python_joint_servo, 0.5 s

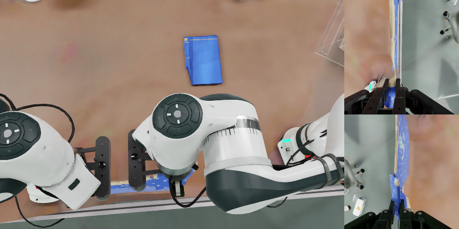R joints 32 -9 59 -95 18 92 0, -111 9 481, -16 3 -99, 99 2 -16, 12. L joints -53 -50 -27 -124 -31 74 12, -112 228 499, -15 1 -99, -99 0 15, 12. Camera -153 14 1202, 27 -2 -96, -8 -100 -1
right.servo_j([0.555, -0.155, 1.031, -1.653, 0.314, 1.612, 0.002])
right.gripper.move(0.012)
left.servo_j([-0.917, -0.880, -0.479, -2.159, -0.537, 1.289, 0.217])
left.gripper.move(0.012)

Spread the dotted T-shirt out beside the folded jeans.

right.servo_j([0.560, -0.109, 1.056, -1.614, 0.290, 1.571, 0.043])
right.gripper.move(0.000)
left.servo_j([-0.923, -0.894, -0.479, -2.161, -0.561, 1.286, 0.189])
left.gripper.move(0.000)
